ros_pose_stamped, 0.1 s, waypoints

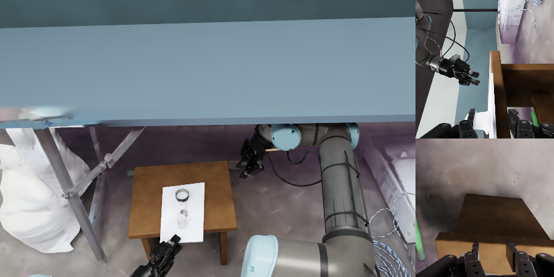R 589 -257 344, 5 46 -89, -99 10 0, 40. L 418 11 300, 59 -81 0, 1 0 -100, 47. Camera -109 38 1233, 69 -18 -70, -28 -96 -3
right_pose: {position: {x: 0.5885, y: -0.2569, z: 0.3445}, orientation: {x: -0.650, y: 0.722, z: 0.159, w: 0.174}}
right_gripper: {position: 0.0396}
left_pose: {position: {x: 0.4179, y: 0.0115, z: 0.3002}, orientation: {x: -0.219, y: 0.671, z: -0.673, w: 0.222}}
left_gripper: {position: 0.0470}

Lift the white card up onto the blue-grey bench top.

right_pose: {position: {x: 0.5887, y: -0.2565, z: 0.3441}, orientation: {x: -0.650, y: 0.722, z: 0.159, w: 0.174}}
right_gripper: {position: 0.0390}
left_pose: {position: {x: 0.4318, y: -0.0052, z: 0.2982}, orientation: {x: -0.215, y: 0.673, z: -0.674, w: 0.218}}
left_gripper: {position: 0.0190}
